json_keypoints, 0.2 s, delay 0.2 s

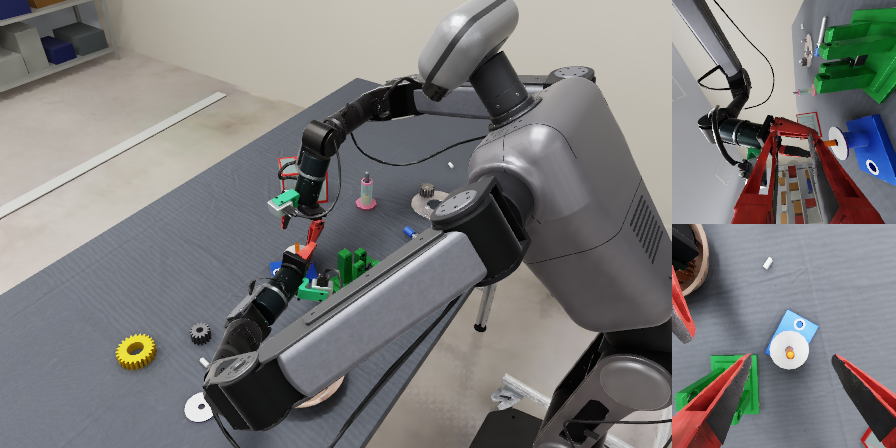R 445 65 126, 11 34 -93, 96 -29 0, 89. L 362 134 153, 11 -99 -6, 14 8 -99, 29. Camera -140 808 906, 42 -66 -63, -84 -54 0
{"right": {"points": [431.7, 23.8, 238.3, 392.7, 80.8, 126.1, 496.7, 48.9, 126.5]}, "left": {"points": [348.9, 252.7, 159.9, 365.7, 135.6, 128.5, 358.6, 131.8, 176.8]}}

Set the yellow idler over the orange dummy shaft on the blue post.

{"right": {"points": [430.7, -27.8, 229.7, 387.9, 25.4, 116.8, 490.1, -14.1, 112.7]}, "left": {"points": [349.0, 253.0, 160.0, 365.9, 135.8, 128.2, 358.7, 132.0, 177.3]}}
